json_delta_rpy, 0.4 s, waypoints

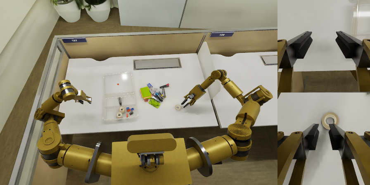R 404 -367 63, -19 39 -90, 90 44 0, 21. L 432 443 152, 13 -1 -99, -1 -100 1, 51. Camera -86 43 1266, 46 -2 -89, -5 -100 -1

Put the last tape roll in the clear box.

{"right": {"position": {"x": -14.0, "y": 29.2, "z": -21.1}, "rotation": {"roll": 0.0, "pitch": -0.6, "yaw": 0.4}, "grip": 0.26}, "left": {"position": {"x": 0.2, "y": 0.1, "z": -0.1}, "grip": 0.57}}
